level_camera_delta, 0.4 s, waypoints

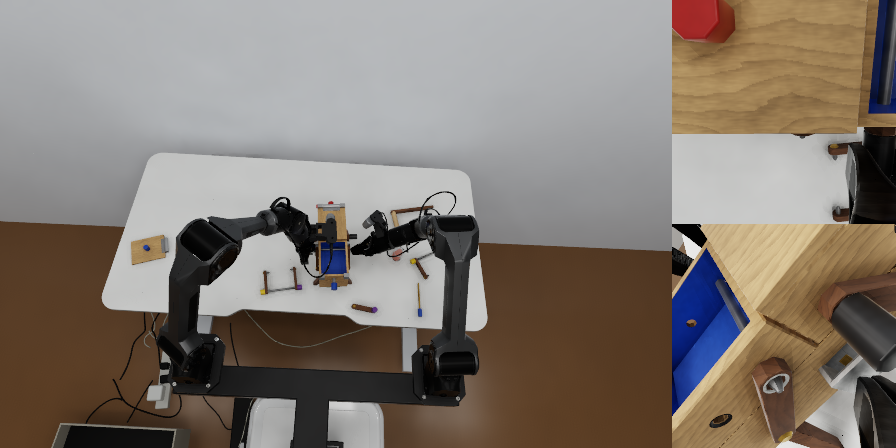R 85 1107 491, -82 58 -3, 42 63 66, 0. L -53 1055 469, 13 99 1, 4 0 -100, 15. Camera 1200, 2 89 46, 100 -2 0

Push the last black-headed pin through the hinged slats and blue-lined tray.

R502500501 L502500500500500500512
